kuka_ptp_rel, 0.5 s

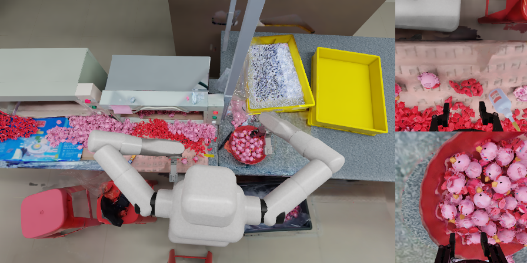R joints 101 49 -129 -88 -39 -51 33, 417 -299 80, 0 0 -100, -15 99 0, 41. L joints -106 46 133 -130 18 3 -65, 263 190 78, 9 11 -99, -10 99 11, 49. Camera 21 40 1277, 32 2 -95, 6 -100 1

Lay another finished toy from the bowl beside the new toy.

R: PTP_REL {A1 -2.05, A2 -0.76, A3 0.10, A4 1.05, A5 -1.52, A6 1.24, A7 -1.35}
R: GRIP(41.4)
L: GRIP(50.4)
